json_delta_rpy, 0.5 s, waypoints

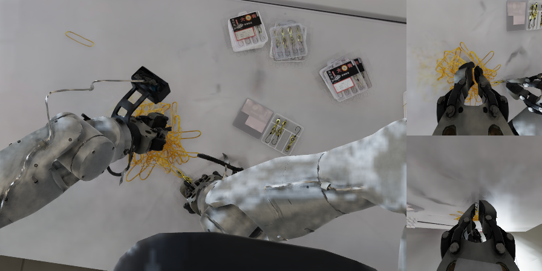R 269 40 12, 19 28 -94, -83 56 0, 7. L 374 121 28, 33 -46 -82, -47 -84 27, 0. Camera 189 15 1028, 18 3 -98, 14 -99 0

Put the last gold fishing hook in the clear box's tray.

{"right": {"position": {"x": -14.8, "y": -24.3, "z": 12.0}, "rotation": {"roll": -0.5, "pitch": 0.6, "yaw": 0.2}, "grip": 0.00}, "left": {"position": {"x": 0.0, "y": 0.0, "z": 2.0}, "rotation": {"roll": 0.1, "pitch": -0.1, "yaw": -0.1}}}
